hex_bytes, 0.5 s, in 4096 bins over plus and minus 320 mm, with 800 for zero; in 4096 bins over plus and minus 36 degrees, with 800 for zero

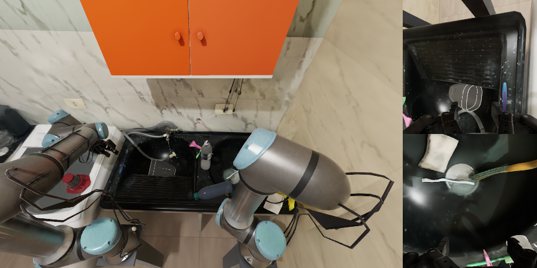R 242 872 565, -40 84 37, -73 -4 -69, 87. L -484 769 530, 41 91 1, -91 41 -2, 55. Camera 971, 1 75 67, 100 -2 0

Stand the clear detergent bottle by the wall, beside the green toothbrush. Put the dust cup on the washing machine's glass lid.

67E9C58146C05446520026E676AB239C581383C5EA
